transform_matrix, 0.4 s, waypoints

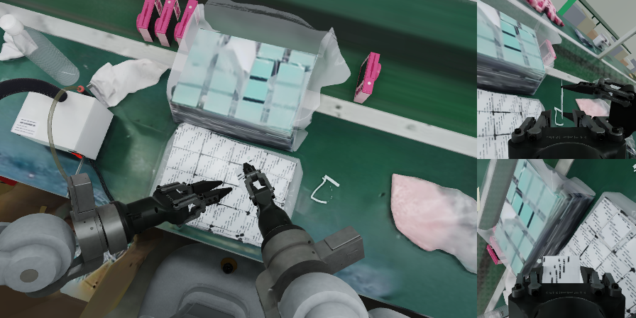R 370 11 179, 54 42 -73, -55 -48 -69, 57. L 335 57 197, 60 -68 -43, -27 -68 69, 33. Camera 276 2 755, 21 7 -98, 31 -95 -1
right matrix: 0.635 -0.549 0.543 0.370 -0.772 -0.477 0.420 0.011 0.028 -0.686 -0.727 0.179; gripper: 0.057
left matrix: 0.756 -0.268 0.598 0.335 0.294 -0.676 -0.675 0.057 0.585 0.686 -0.432 0.197; gripper: 0.033

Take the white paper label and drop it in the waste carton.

right matrix: 0.635 -0.548 0.544 0.370 -0.772 -0.477 0.419 0.011 0.030 -0.687 -0.726 0.180; gripper: 0.041
left matrix: 0.755 -0.267 0.598 0.355 0.292 -0.680 -0.673 0.031 0.587 0.683 -0.435 0.180; gripper: 0.024
